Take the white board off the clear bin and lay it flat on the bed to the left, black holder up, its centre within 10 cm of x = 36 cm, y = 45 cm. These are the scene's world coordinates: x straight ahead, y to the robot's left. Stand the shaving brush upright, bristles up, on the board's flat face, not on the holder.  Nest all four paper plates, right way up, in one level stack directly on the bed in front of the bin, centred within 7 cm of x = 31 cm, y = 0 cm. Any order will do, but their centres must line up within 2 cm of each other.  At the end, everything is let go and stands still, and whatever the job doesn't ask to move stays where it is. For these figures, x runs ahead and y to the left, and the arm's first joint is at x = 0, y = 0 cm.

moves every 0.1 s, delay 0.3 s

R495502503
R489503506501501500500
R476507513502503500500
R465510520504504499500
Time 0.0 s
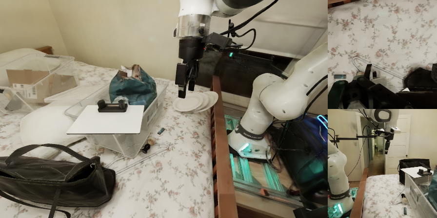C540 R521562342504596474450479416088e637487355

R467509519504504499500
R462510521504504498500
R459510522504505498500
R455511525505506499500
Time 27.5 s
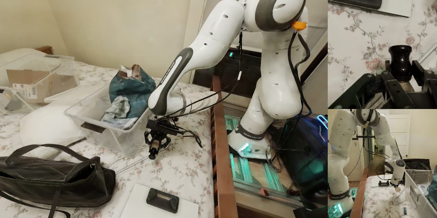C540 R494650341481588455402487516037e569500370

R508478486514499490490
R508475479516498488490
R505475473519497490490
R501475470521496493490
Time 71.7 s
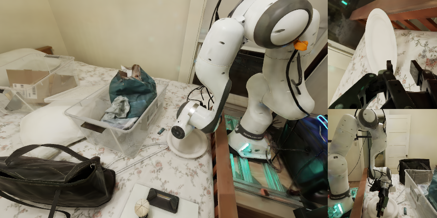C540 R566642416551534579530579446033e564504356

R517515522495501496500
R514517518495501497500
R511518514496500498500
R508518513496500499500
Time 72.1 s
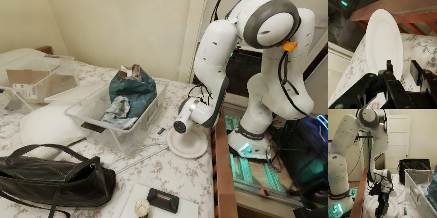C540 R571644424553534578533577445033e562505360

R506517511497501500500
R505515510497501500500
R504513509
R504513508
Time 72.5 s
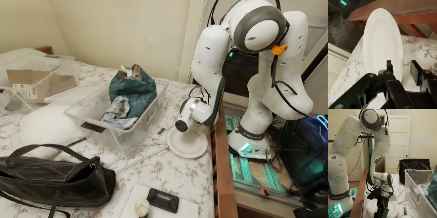C540 R574647429553533578535575444033e559508361

R504513507
R504513507498501502500
R504513507498501502500
R503511505498502502500
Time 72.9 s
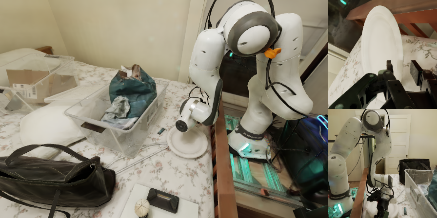C540 R575649431554533578536574443033e557510362

R502509503498502502500
R501507502498502502500
R501506501498501502500
R502506501498501502500
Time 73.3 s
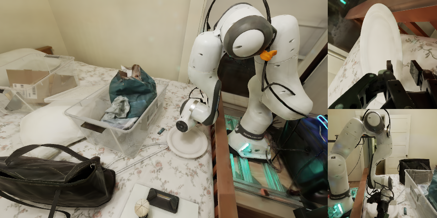C540 R576651432553533578536574444033e555512363

R502506501497501501500
R503504501
R502503501
hold
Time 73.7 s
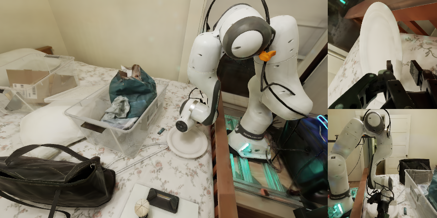C540 R575652433553533578536574444033e555512363

hold
hold
hold
R501500502500500500500
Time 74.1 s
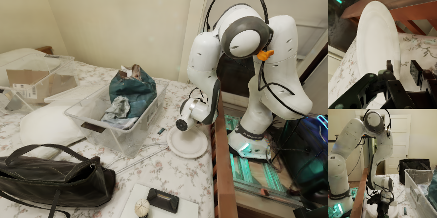C540 R576653433554535576534574442033e555512364

R502501505499501501500
R506504513
R510506521499502502500
R513507525
R514508526
R510507521
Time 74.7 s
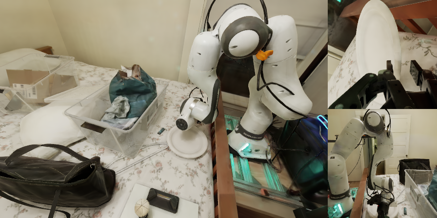C540 R576654435554537576534573441033e555512366

R506506516
R502505509
R500503505
R499502503
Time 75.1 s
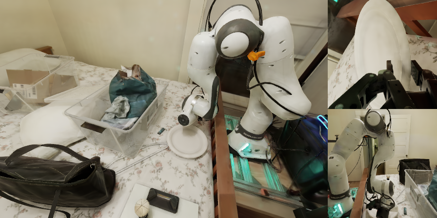C540 R580655441555538575533573439033e554514369

R498501503
R498501502
R499501502
R499501502501500501467
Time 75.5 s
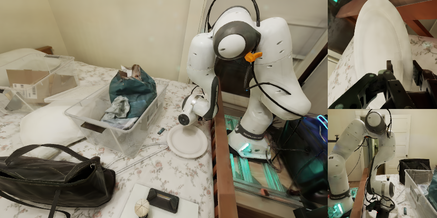C540 R581656443555538575533573439033e553515370

R500501502500500500467
R500500501500500500471
R500499500500500500481
R500499500500500500488
R500499499500500500488
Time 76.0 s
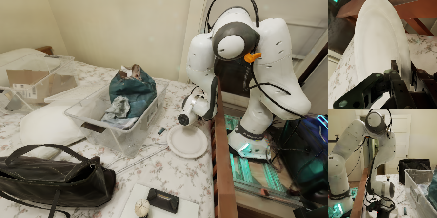C540 R581656443554538575532573440016e553515370

R498495498500500500488
R496491497
R490482490501500502490
R484474483502500503490
R480470471503500505490
R481468460503501506490
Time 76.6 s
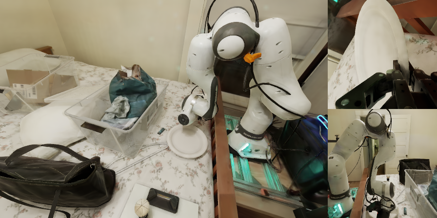C540 R580656444554538575532574440012e553515370

R485469456503501505490
R487471452504501506490
R489474451504501506490
R490477450505502506490
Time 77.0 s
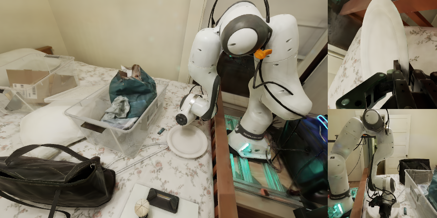C540 R573652438551539576528576442011e557510366

R494480459504502505490
R493480459504501505490
R493480458504502505490
R491479454505502505490
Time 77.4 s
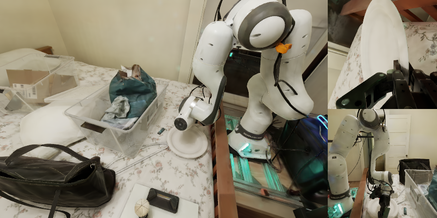C540 R567648425548541577522580444011e562505360

R493480460504501504490
R491481460504501505490
R489481458505501505490
R487481455505502506490
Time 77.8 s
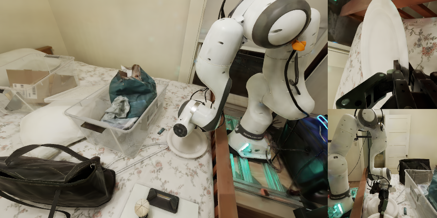C540 R563646414546542578517583446011e565503356

R490482461505501504490
R489483460505501504490
R489485459505502504490
R487486455504502505490
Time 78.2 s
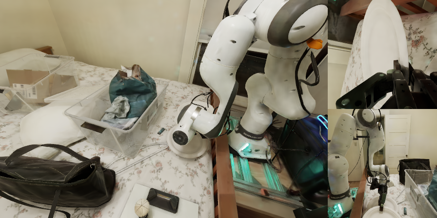C540 R559644402543542580511585449011e567502351

R490487461504502503490
R490489460504502503490
R490491459505502503490
R488493455505502503490
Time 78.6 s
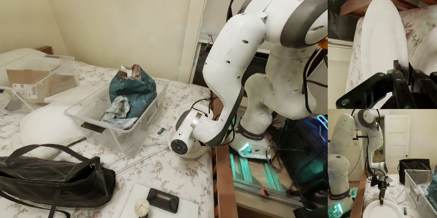C540 R553643391540543581506587451011e569502347

R491494461505502501490
R491498459505502501490
R491501457505502501490
R491503455505502501490
